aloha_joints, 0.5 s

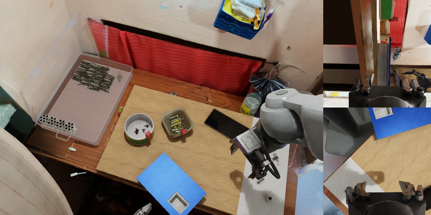R joints -70 -75 23 129 66 4 -42, 300 -262 145, 0 2 -100, 97 23 1, 79. L joints 26 -19 72 -117 -126 -9 40, 273 26 51, 49 -87 0, 0 0 100, 53. Camera 123 27 896, 49 -14 -86, -27 -96 0
[0.453, -0.330, 1.254, -2.039, -2.203, -0.158, 0.701, 0.59, -1.222, -1.315, 0.399, 2.250, 1.160, 0.076, -0.740, 0.89]

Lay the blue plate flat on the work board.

[0.453, -0.330, 1.254, -2.039, -2.203, -0.158, 0.701, 0.61, -1.412, -1.262, 0.701, 2.237, 0.656, 0.313, -0.679, 0.90]
